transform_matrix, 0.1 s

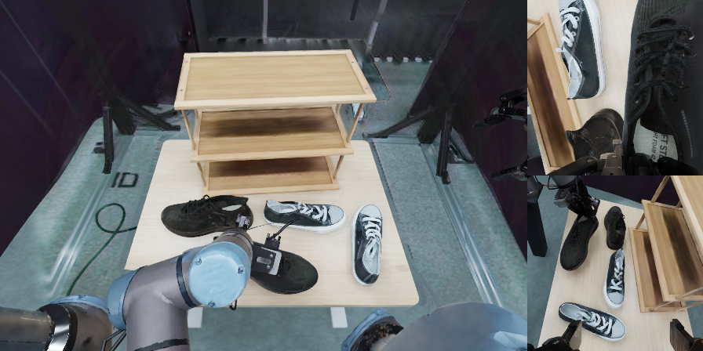R 382 -366 428, 24 49 -84, 96 0 28, 88. L 355 59 151, 56 0 -83, -80 25 -54, 7. Camera 73 2 761, 61 0 -79, 0 -100 0
right matrix: -0.133 0.961 0.244 0.382 0.871 -0.004 0.491 -0.366 0.472 0.278 -0.837 0.428; gripper: 0.088
left matrix: -0.207 -0.804 0.558 0.355 -0.968 0.252 0.003 0.059 -0.143 -0.539 -0.830 0.151; gripper: 0.007

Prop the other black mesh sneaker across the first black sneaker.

right matrix: -0.133 0.961 0.244 0.382 0.871 -0.005 0.491 -0.366 0.473 0.278 -0.836 0.428
left matrix: -0.576 -0.571 0.584 0.384 -0.770 0.619 -0.155 0.065 -0.274 -0.539 -0.797 0.179; gripper: 0.000
